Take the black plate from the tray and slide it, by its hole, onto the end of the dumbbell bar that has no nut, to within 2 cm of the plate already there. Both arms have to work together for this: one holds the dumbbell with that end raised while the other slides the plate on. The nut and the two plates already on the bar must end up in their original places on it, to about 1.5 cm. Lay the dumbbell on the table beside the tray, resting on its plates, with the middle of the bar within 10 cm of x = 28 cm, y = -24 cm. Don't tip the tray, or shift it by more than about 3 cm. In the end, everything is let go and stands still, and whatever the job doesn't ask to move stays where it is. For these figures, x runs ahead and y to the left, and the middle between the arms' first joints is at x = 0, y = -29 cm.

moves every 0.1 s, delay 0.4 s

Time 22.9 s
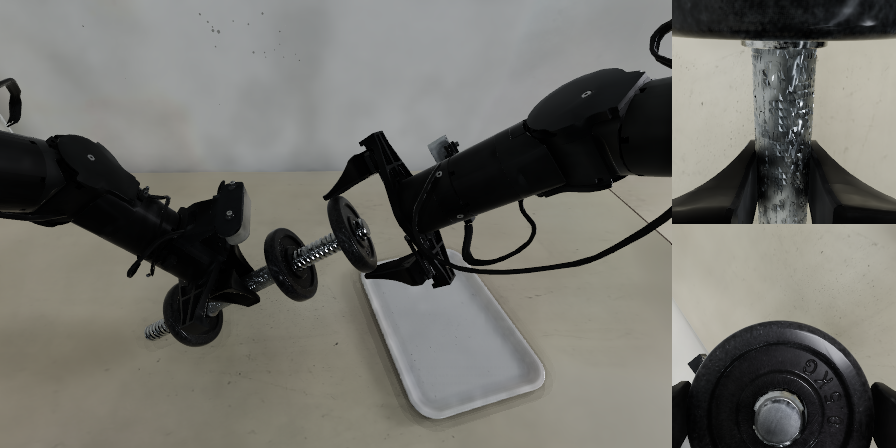C542 R501568319430567525546570445095 L471589314552584513513507401025

R481513499
R484511499
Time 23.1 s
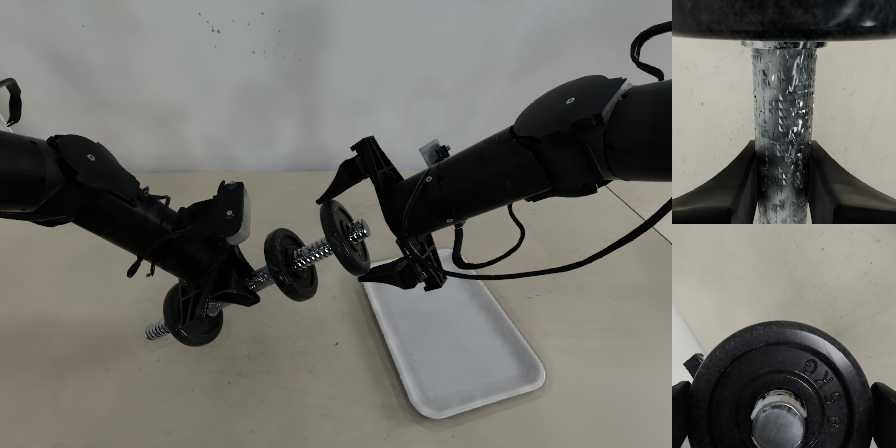C542 R498569318430567525547570445095 L471589314552584513513507401025

R489508500
R493506500
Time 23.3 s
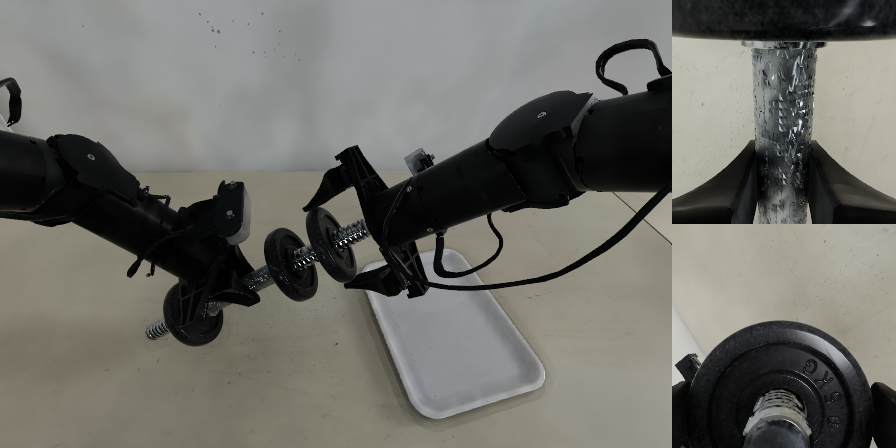C542 R494572318430567525546569445095 L471589314552584513513507401025

R496505500500499500514
R498504499500499500505
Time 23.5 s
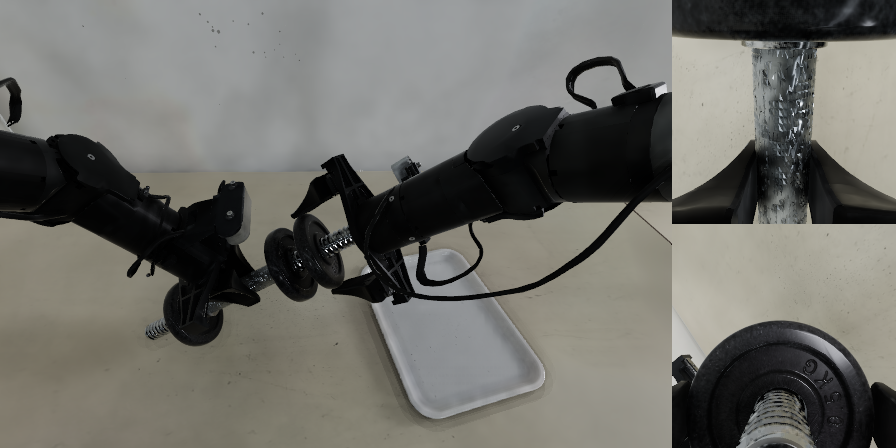C542 R491574318430567525546569445095 L471589314552584513513507401025

R500504499
R501505499 L501499498
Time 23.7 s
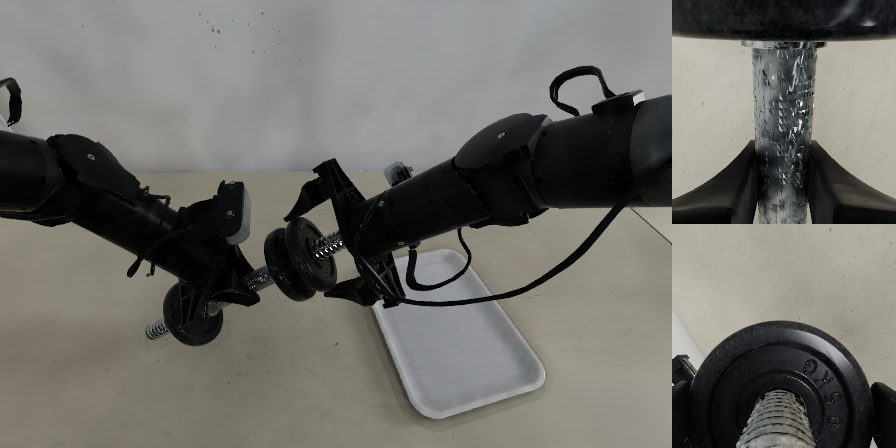C542 R489575318430566526546570445095 L471589315552584513513507401025

R503507499 L502498497
R504508499 L502497497
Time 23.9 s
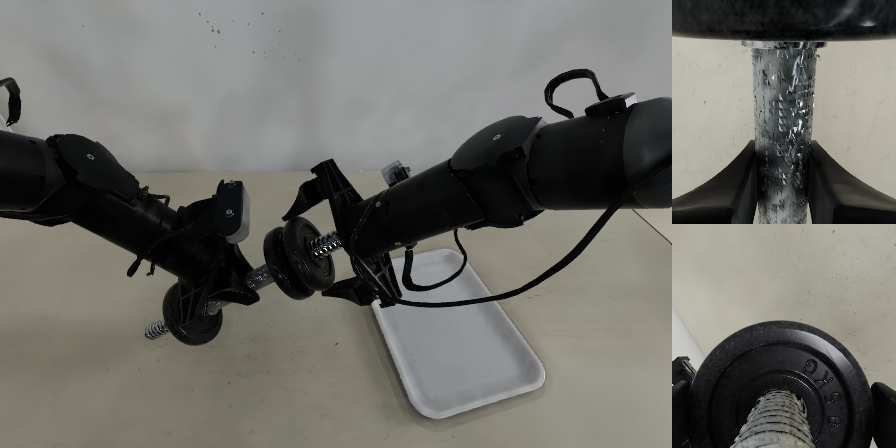C542 R489575318430566526545570445097 L471589315552585513514507401025

R512503499 L502496497
R521497500 L502496498
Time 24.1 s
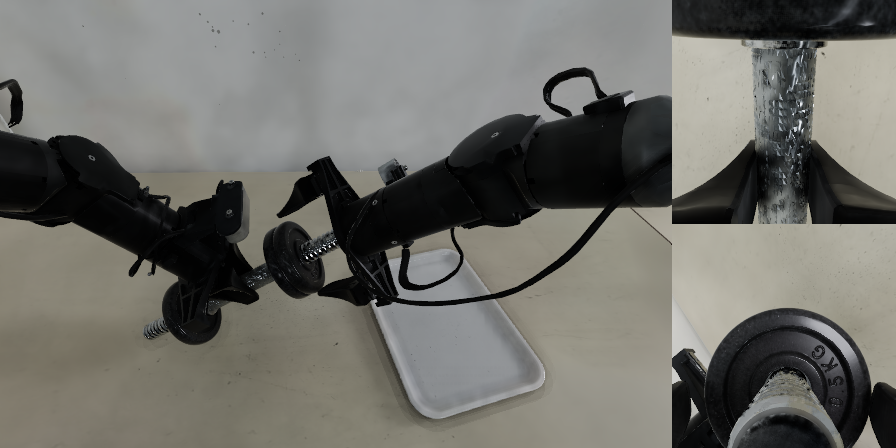C542 R487574318429565526545571446098 L471590316551585514515507401025

R536488497 L503496498
R548481493 L503496498
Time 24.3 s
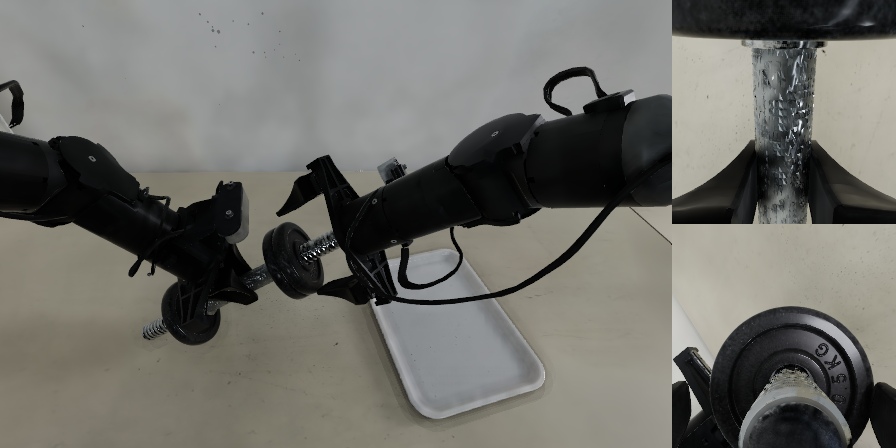C542 R487574318428565526544571446098 L470590316551585514515507401025

R553480485498500498500 L503496498
R554480479497500498500 L503496498
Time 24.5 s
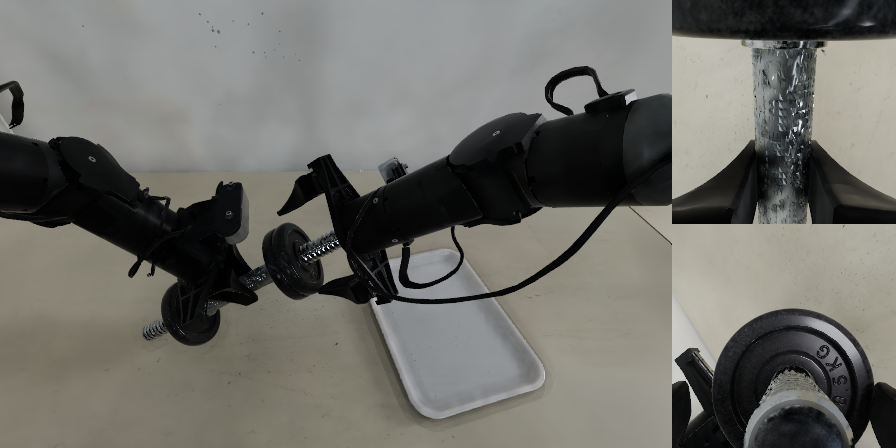C542 R488573319428564527544572446098 L470590315551585514515507401025

R545487474497499498500 L502500498501502502490
R536493471496499498500 L502505498500502505490
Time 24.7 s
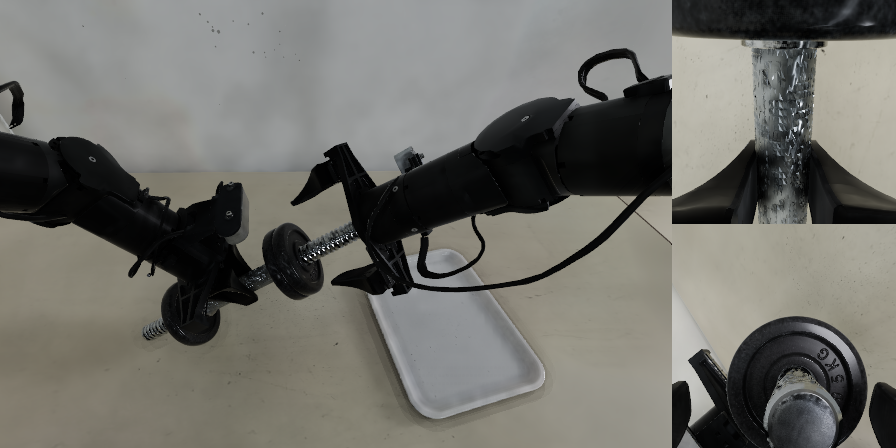C542 R494569319428564527544572446098 L470590315551585514515507401025

R524500474497499498500 L502510497500503511490
R517503478497500498500 L501514498500504515490
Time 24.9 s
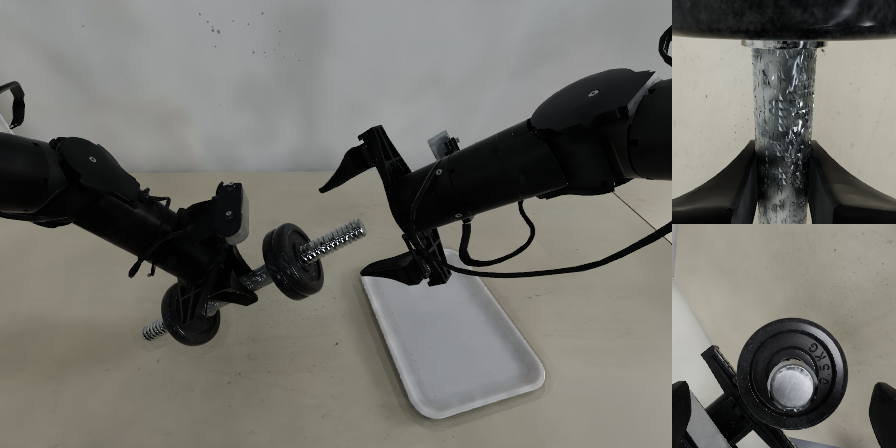C542 R502564318428564528544573447098 L470590315551585514515507401025

R511506486497500498500 L500515499500506519490
R507507492497501499500 L498515501502507522490
